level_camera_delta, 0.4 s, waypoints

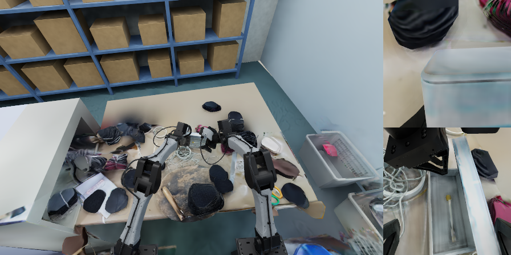R 45 807 587, -72 60 36, 27 -24 93, 98. L -74 859 626, 11 81 58, 98 0 -18, 20. Camera 895, -2 76 65, 100 3 0

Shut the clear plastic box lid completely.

R500500500500500500501 L485459473499500500499
